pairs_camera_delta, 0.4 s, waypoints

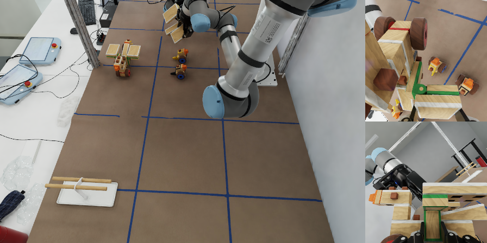R 4 -578 1291, 10 84 -53, -77 40 50, 31. L -4 -479 1225, -21 21 95, 39 91 -12, 63. Camera 1007, 0 -58 -82

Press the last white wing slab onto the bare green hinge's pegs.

R: position x=+0 y=+0 z=+0 grip=-31 | L: position x=-4 y=-4 z=-4 rotation rx=-6.6 ry=+3.7 rz=+4.4 grip=-39
